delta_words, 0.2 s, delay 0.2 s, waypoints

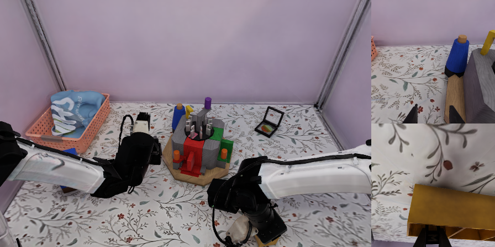R 211 630 311, 38 92 15, -39 1 92, 15. L -115 531 545, 10 27 96, 100 0 -10, 36. Camera 679, 0 65 76, 100 0 0

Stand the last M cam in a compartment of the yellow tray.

R right 2 up 3 near 1 tipaway 0 open 7 L right 22 up 19 near 1 tipnear 4 cw 4 tipleft 5 open 14
